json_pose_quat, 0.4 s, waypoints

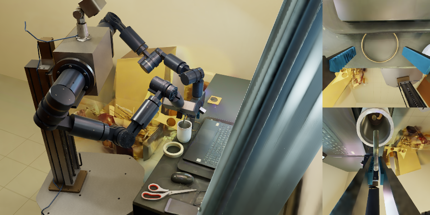R 461 49 167, 20 61 -77, -95 31 0, 9. L 515 163 33, -1 0 -100, -33 -94 0, 92. Camera 478 -1313 1131, -9 82 -56, 99 10 0
{"right": {"position": [0.461, 0.049, 0.167], "rotation": [0.275, -0.552, 0.761, 0.200], "gripper": 0.009}, "left": {"position": [0.515, 0.163, 0.033], "rotation": [0.001, -0.986, 0.169, 0.004], "gripper": 0.092}}

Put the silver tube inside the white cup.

{"right": {"position": [0.461, 0.044, 0.144], "rotation": [0.275, -0.554, 0.761, 0.199], "gripper": 0.000}, "left": {"position": [0.516, 0.161, 0.016], "rotation": [0.002, -0.985, 0.170, 0.003]}}
